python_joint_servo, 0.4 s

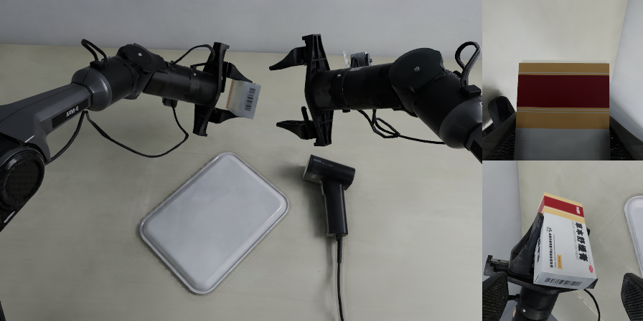R joints 24 104 -78 55 43 44, 414 -55 231, 37 69 -62, -72 -21 -66, 87. L joints -21 121 -88 -65 41 -35, 466 22 157, 35 -70 -62, 74 -20 64, 59. Camera 13 -21 704, 50 4 -87, 9 -100 0
right.servo_j([0.411, 1.819, -1.357, 0.960, 0.755, 0.771])
right.gripper.move(0.087)
left.servo_j([-0.364, 2.110, -1.531, -1.128, 0.708, -0.616])
left.gripper.move(0.059)

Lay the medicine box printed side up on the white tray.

right.servo_j([0.339, 1.925, -1.484, 1.221, 0.854, 0.677])
right.gripper.move(0.088)
left.servo_j([-0.298, 2.141, -1.601, -1.366, 0.746, -0.532])
left.gripper.move(0.054)
